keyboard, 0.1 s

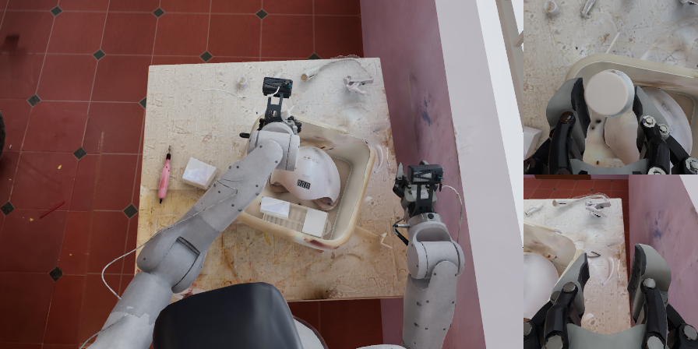R 351 986 403, -2 23 97, 100 0 3, 41. L 44 998 543, 11 70 70, 99 -3 -13, 46. Camera 1206, -1 93 36, 100 1 0

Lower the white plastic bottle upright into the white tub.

R> x1 L> f12 q1 x14
